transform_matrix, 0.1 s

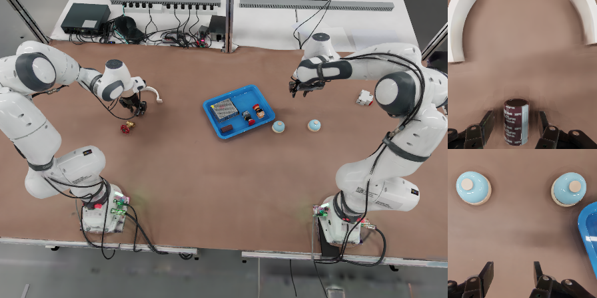R 565 -372 120, -2 0 -100, -14 99 0, 50. L 484 478 16, 0 0 -100, -14 -99 0, 54. Camera -307 -29 1182, 45 2 -89, 5 -100 0
right matrix: -0.991 -0.135 -0.019 0.565 -0.135 0.991 -0.002 -0.372 0.019 0.000 -1.000 0.120; gripper: 0.050
left matrix: 0.990 -0.143 0.002 0.484 -0.143 -0.990 0.004 0.478 0.001 -0.004 -1.000 0.016; gripper: 0.054

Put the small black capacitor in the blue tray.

right matrix: -1.000 -0.021 0.000 0.577 -0.021 1.000 0.000 -0.464 0.000 0.000 -1.000 0.127
left matrix: 0.990 -0.144 0.004 0.485 -0.144 -0.990 0.003 0.478 0.004 -0.003 -1.000 0.016
